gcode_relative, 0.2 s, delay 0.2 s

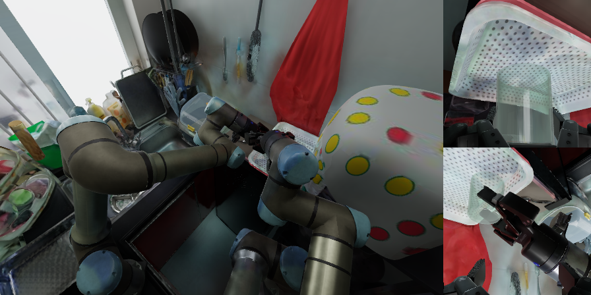R 376 -228 617, 85 1 -52, -1 100 1, 88. L 428 -298 488, -18 -82 -55, 98 -21 -1, 65. Camera -115 -70 1104, 66 -1 -75, -2 -100 0

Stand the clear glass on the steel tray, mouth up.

T2 G91 G1 X13.4 Y33.1 Z21.4 A0.6 B0.2 C0.8 S24.0
